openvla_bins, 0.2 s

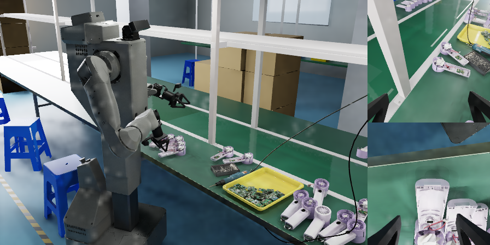R -122 147 1959, 24 85 47, -54 -29 79, 61. L 14 -110 2077, 88 44 -19, -34 30 -89, 89. Camera 879, 0 -94 -34

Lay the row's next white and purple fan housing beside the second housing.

130 140 132 128 129 128 177 128 128 128 128 128 128 252
